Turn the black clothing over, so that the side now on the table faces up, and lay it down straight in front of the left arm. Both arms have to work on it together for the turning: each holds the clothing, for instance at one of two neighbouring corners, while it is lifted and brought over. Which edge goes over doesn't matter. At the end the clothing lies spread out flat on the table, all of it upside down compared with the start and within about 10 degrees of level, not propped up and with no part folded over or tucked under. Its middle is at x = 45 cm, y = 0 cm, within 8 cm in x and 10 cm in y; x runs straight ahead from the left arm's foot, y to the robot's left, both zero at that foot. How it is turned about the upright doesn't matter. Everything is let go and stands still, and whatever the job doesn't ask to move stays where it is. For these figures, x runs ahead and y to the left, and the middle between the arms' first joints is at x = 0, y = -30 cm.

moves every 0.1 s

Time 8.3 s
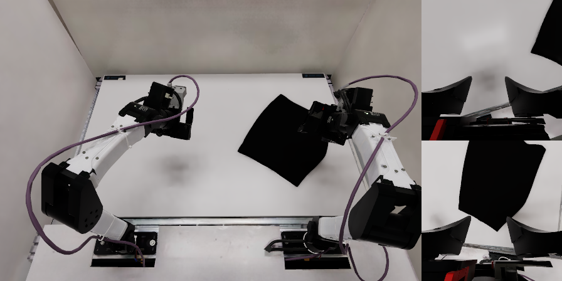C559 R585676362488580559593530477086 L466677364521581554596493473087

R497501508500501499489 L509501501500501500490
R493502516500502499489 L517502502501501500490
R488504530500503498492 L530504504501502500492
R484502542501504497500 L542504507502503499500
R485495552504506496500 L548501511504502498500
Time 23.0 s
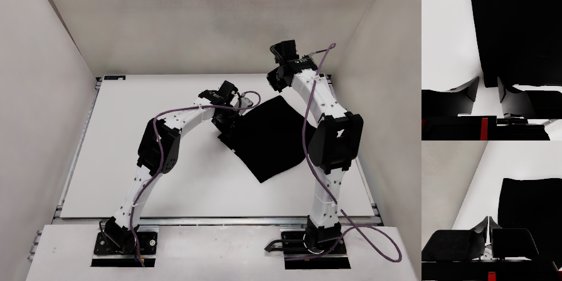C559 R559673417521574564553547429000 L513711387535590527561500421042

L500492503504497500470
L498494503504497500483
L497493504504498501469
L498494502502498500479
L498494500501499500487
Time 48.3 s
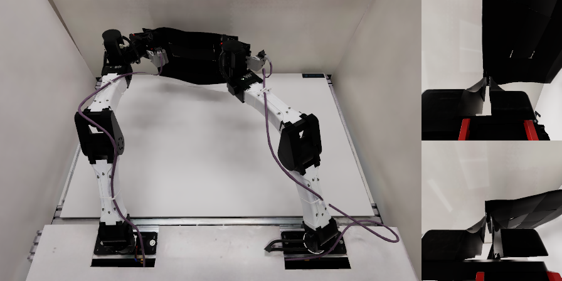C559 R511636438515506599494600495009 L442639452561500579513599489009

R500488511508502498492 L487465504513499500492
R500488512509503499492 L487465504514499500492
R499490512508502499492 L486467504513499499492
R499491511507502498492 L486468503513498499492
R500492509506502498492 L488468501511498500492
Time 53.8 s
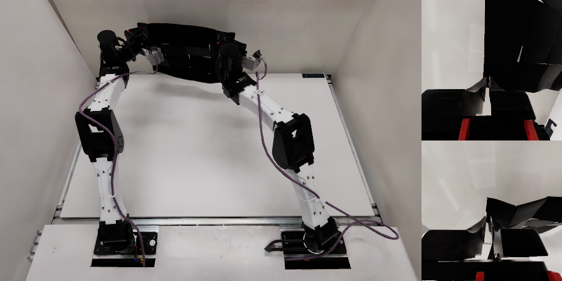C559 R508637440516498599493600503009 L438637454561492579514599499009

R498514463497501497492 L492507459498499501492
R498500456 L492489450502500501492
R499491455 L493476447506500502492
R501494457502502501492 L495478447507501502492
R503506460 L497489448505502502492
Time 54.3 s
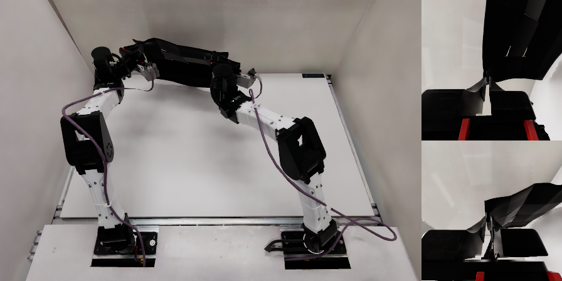C559 R501644423511501599496600499009 L433642439558497581515599494009

R505510462499503501492 L497503449502502503492
R508506464500504502492 L498512450499502503492
R511500466501505503492 L499515451498502503492
R511498467501505505492 L499515451498502503492
R510499468501504505492 L499515451498502503492
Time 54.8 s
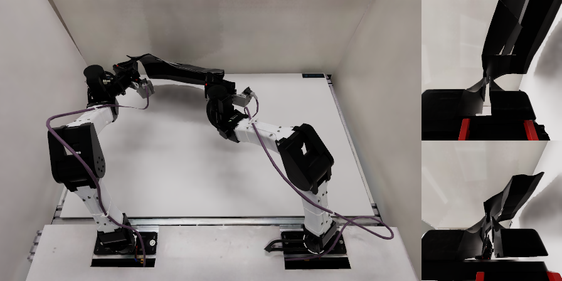C559 R497653408507506600498600494009 L429648422556500583515598490009

R510503469501504505492 L499517451498501503492
R508506469501504504492 L498521452498501503492
R507508469501504504492 L498523453497502503492
R506507469501504504492 L497525454497502504492
R505506468501505505492 L495527455497503503492
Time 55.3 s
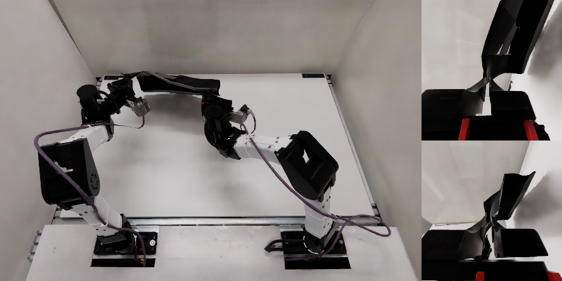C559 R493662395503510599499600490009 L425655407554504584515598486009

R504505467502507505492 L495529455498503503492
R504505467503508505492 L495529456498504503492
R503507467504509505492 L495529458499506503492
R503507467505510504492 L496526460500507503492
R502507468505511504492 L496525462501509502492
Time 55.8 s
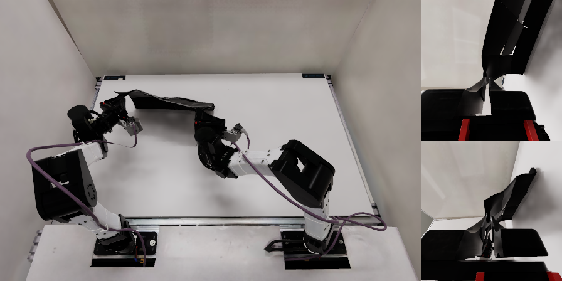C559 R487667380502508600497600492009 L418663393553506585514598485009

R501512468505512503492 L496527462501509502492
R500519469504513502492 L497529462501510502492
R500525470503513501492 L498530462501510502492
R499529471502511500492 L497534461499508501492
R499529472501510500492 L496538460497507501492
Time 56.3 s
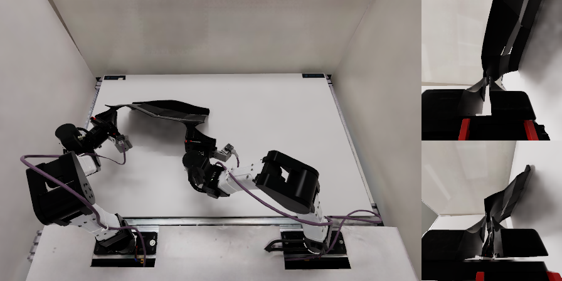C559 R479673366506504600495600497009 L411669382556503583511599489009

R500529475500509500492 L496542460495506500492
R501531481498505500492 L497545459492503500492
R503531488496502501492 L498547458490500499492
R503532493494499500492 L499548458488497499492
R503537498491495499492 L501547457485493498492
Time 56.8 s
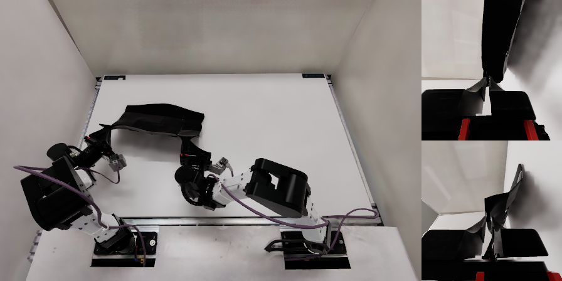C559 R475680358505506600490599495009 L405680369553508584510598484009

R500543502488490496492 L502546457484490498492
R500547507485485494492 L504547457482487497492
R499545509484484493492 L506549460480486496492
R502539512486486494492 L508546466481489494492
R502532512487487494492 L509544470482490494492
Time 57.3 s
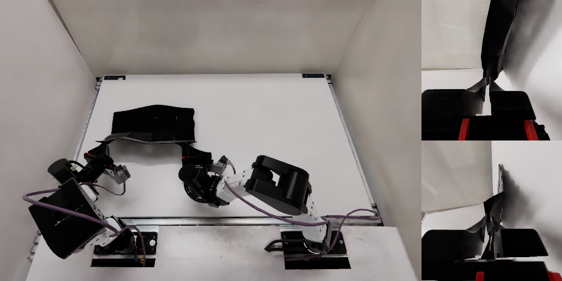C559 R473691359488519597493598480009 L403687358538518590512596475009

R502527509488489495492 L508543472483490493492
R503524509490491495492 L509543473483490493492
R505520509491493496492 L510539475485492492492
R506516507493495496492 L510536479486494492492
R507515507494496496492 L511535480486495491492
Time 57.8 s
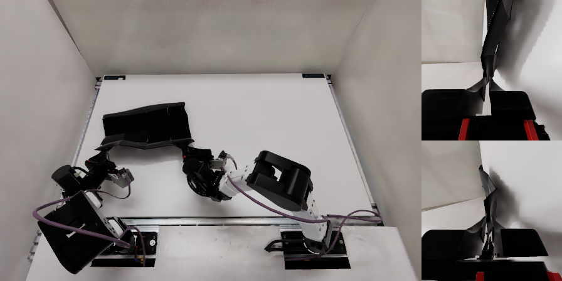C559 R471697361477529593499595470009 L402691353528525592514594470009

R507513507494496496492 L512535480486495490492
R507513508495496496492 L514535479487495490492
R508513509495497496492 L514537478487495490492
R508511508496498496492 L515536480487496490492
R508510506496499496492 L514533483488498490492
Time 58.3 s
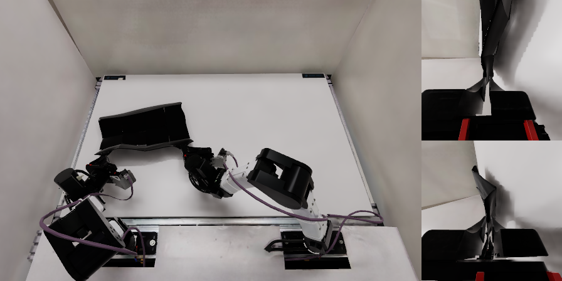C559 R470700362472533590501594466009 L401693350523529593517593467009

R508508506497500497492 L514531485489499491492
R509507506498501497492 L515530486489500491492
R509505506499501497492 L515529487490500491492
R509505506499502497492 L516529487490501491492
R509505506499502497492 L515528487491501491492
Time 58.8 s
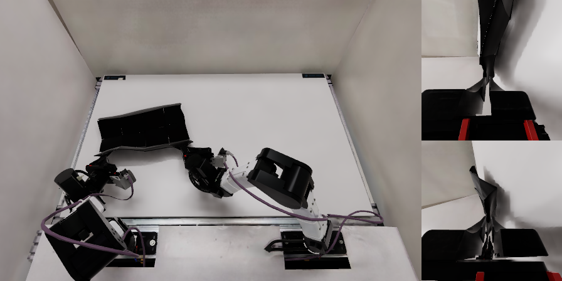C559 R470700362471534589502594465009 L401694350522530593518592466009

R510505507499502497492 L515528487491501491492
R510505507499502497492 L516527488491501491492
R509505506499502498492 L516527488491501491492
R509505506499502498492 L516527488491501491492
R509505506499502498492 L515527487491501492492
R509505506499502498492 L515527487491501492492
R509505506499502498492 L514525488492501492492
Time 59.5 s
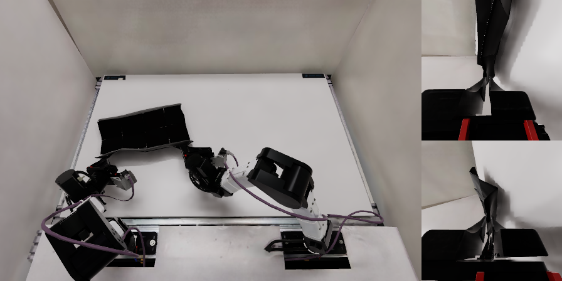C559 R470700362471534589502594465009 L401696349521532592520591464009

R508505505499501498492 L514520491494502493492
R507505503 L513518492494502494492
R506504502 L513517492494502494492
R506503502 L512517492495502494492
R505503502 L511516492495502494492
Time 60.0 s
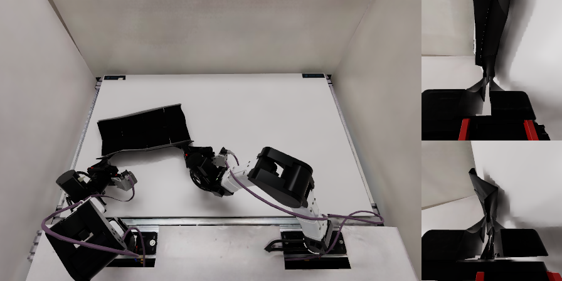C559 R471701363471535589502593464009 L401697349521533592521590463009

R505503502 L511516492495502495492
R505502502 L512516493495502495492
R505502502 L513516493495503495492
R505503502 L513516493495502495492
R505503502 L512516492495502495492
R505503502 L512516493495502495492
R505502502 L512516492495502495492
R505502501 L512516492495502495492
R505502501 L512516492495502494492
R500500500500500500492 L500500500500500500492
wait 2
L502501500
L503501500
R505501501499501499492 L508505501497504499492
R509502501498501498492 L514509502494507498492
R514503502498501497492 L519514503492510498492
R517504502497501496492 L523517503490512497492
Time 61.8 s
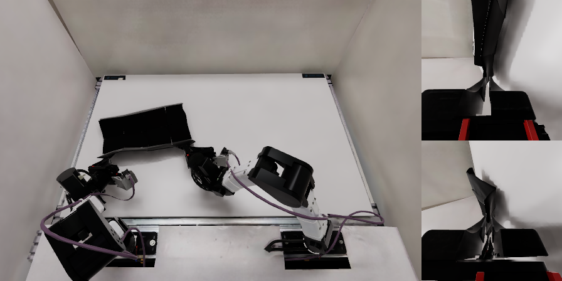C559 R473703363472537589504593463009 L403697350524535590519590460009

R516501502497501496492 L523520501489512496492
R512497502498501497492 L521519499490511496492
R509494501 L518516498491510497492
R508493501499501500492 L518516497492509497492
R508492501 L518515497492509497492
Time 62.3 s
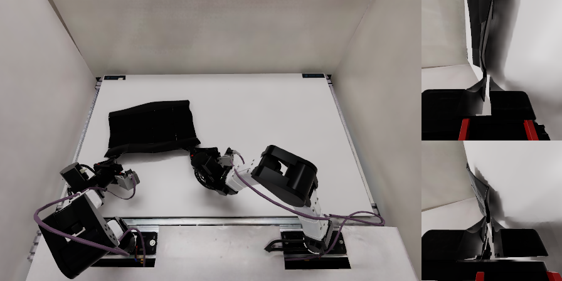C559 R477705363475541587509591459009 L407701351532542585516586452009

R507491502499501501492 L518515497492508496492
R506489502 L518514497492508496492
R503488502 L516512497494507496492
R501488501 L514510496495506496492
R499487501501500503492 L512509495496505496492
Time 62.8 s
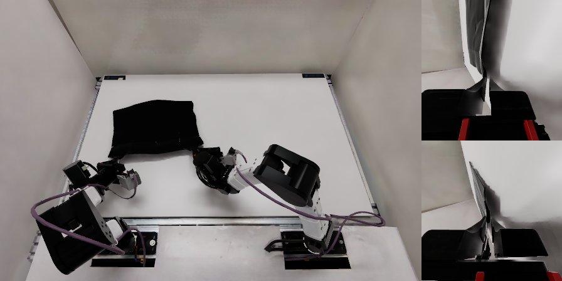C559 R480706364477543587511590458009 L409703351536545582515584447009

R498486501501500503492 L512508496496505497492
R498486501501500504492 L511507496497505497492
R498485501501500504492 L511506496497505497492
R497484501501500504492 L511506497497504496492
R497484501501500505492 L511506497497504496492
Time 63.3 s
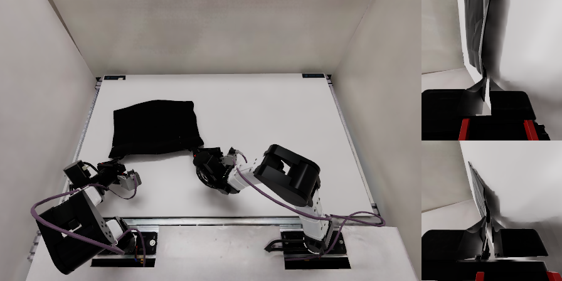C559 R480707363477544587512590457009 L409703351536546581514583447009

R497484501501500505492 L511506497497504496492
R496484502502500505492 L510506497497504496492
R497484502502500505492 L510506497497504496492
R497484501502500505492 L510506496497504496492
R496484502502500505492 L510505497497504496492
R497484502502500505492 L510505497498504496492
R496484502502500505492 L510505497498504496492
R496484502502500505492 L511505496498504496492
R496484502502500505492 L511505496498504496492
R496484502502500505492 L511506496497504496492
R496484502502500505522 L511505496498504496522
R496485501501500505522 L511505496498504496522
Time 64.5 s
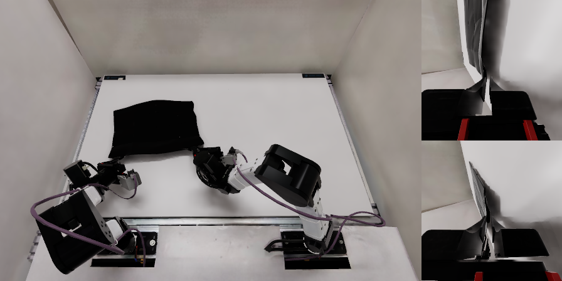C559 R480706364477544587511590458019 L409704351535547581514583446019

R497487501501500505519 L511505496498504496520
R496491499501500504500 L512505497498505495500
R495496498500499503500 L513504497498505495500
R496497498 L513504497498505495500
R495497498 L513504497498506495500
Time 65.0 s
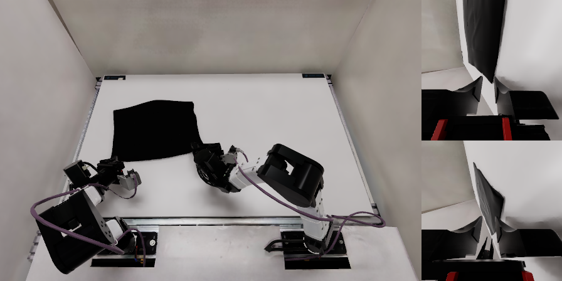C559 R481704365477543587510590459029 L408704351534547581514583446029

R497497490500499502500 L515504490496505494500
R499497482500498500500 L517504482493504493500
R501491471499497498500 L520499472488502491500
R501485466499497497500 L522493466485500491500
R497485470499497498500 L521496470485501490500
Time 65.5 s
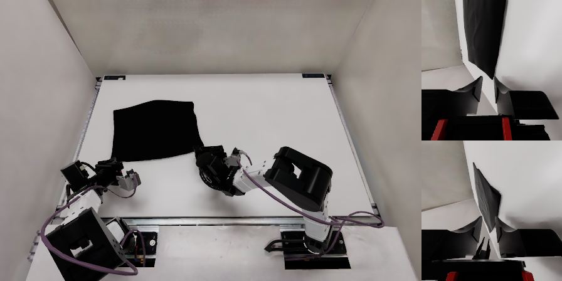C559 R483702360477544587513590458029 L409700348532550580515581443029

R497480475499497497500 L522494471482501488500
R501480480498498495500 L523494471478500485500
R501479484498498494500 L522488475479500486500
R498475486498498495500 L521483479481499487500
R495483490499498496500 L522495481484501487500
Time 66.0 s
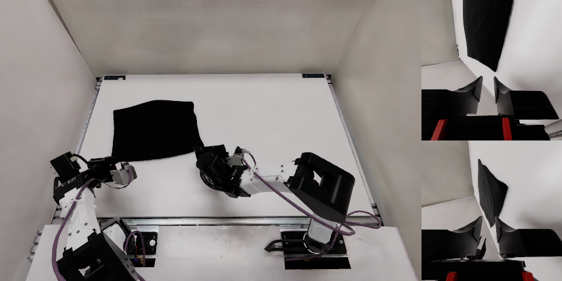C559 R485693354477546586518589457029 L408689343528559576520573435029

R492491493499498497500 L523508483486502487500
R491496494 L522514484489503488500
R490496494 L521513487492504490500
R489494495 L520510490494505491500
R488492495502498502500 L519508492495505491500
